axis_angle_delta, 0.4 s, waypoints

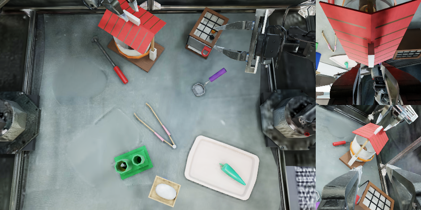R 183 -180 251, 25 92 -32, 85 -5 53, 37. L 272 54 224, -32 -43 -84, 82 -58 -2, 33. Camera -122 -7 845, 21 -2 -98, -1 -100 2

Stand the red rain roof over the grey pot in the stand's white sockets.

right position: 0.0 0.0 0.0; gripper: 3.8
left position: 1.1 1.3 5.7; rotation: -0.35 -0.50 0.79 1.0; gripper: 3.4
